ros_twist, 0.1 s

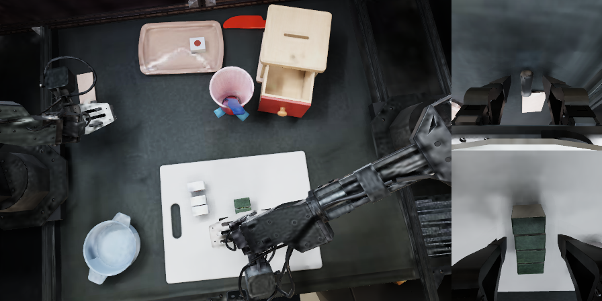R -153 -35 52, 0 1 -100, -6 100 1, 60. L 152 306 17, 42 4 -91, -13 99 -1, 45. Camera -111 -7 714, 19 -1 -98, -12 -99 -1

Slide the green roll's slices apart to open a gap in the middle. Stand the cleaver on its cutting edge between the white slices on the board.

right_twist: {linear: {x: 0.000, y: 0.001, z: -0.011}, angular: {x: 0.00, y: 0.00, z: 0.00}}
right_gripper: {position: 0.061}
left_twist: {linear: {x: 0.000, y: -0.003, z: 0.003}, angular: {x: 0.00, y: 0.00, z: 0.00}}
left_gripper: {position: 0.044}
